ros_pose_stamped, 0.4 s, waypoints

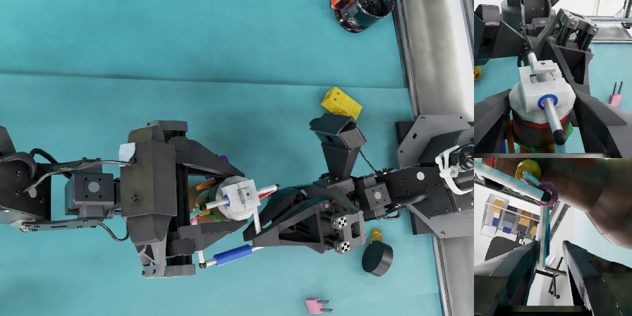R -83 -64 115, -22 97 0, 34 8 -94, 17. L -46 -18 174, -3 -99 -10, -100 3 1, 44. Camera -114 199 696, 19 -38 -90, -9 -92 37
right_pose: {position: {x: -0.0827, y: -0.0641, z: 0.1155}, orientation: {x: -0.676, y: -0.204, z: -0.048, w: 0.707}}
right_gripper: {position: 0.0171}
left_pose: {position: {x: -0.0457, y: -0.0178, z: 0.1745}, orientation: {x: 0.519, y: -0.532, z: 0.463, w: 0.483}}
left_gripper: {position: 0.0439}

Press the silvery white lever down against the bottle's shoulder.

right_pose: {position: {x: -0.0691, y: -0.0602, z: 0.1014}, orientation: {x: -0.646, y: -0.293, z: -0.146, w: 0.690}}
right_gripper: {position: 0.0176}
left_pose: {position: {x: -0.0458, y: -0.0177, z: 0.1742}, orientation: {x: 0.519, y: -0.532, z: 0.463, w: 0.483}}
left_gripper: {position: 0.0000}
